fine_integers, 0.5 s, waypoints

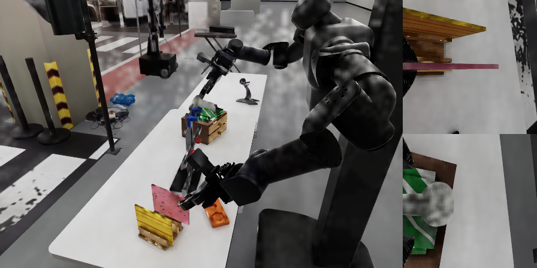R 510 -325 245, 46 -9 -88, -19 -98 0, 75. L 424 400 149, 68 -20 -70, -29 -96 0, 7. Camera 221 1039 797, 19 -85 -50, -98 -21 0
51039,-32463,24511,29897,-2783,7442,7486,42449,40032,14870,27715,-4079,11543,721

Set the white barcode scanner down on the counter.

51041,-32563,20912,29836,-3167,7494,7476,43784,39494,13665,27730,-4023,11587,0
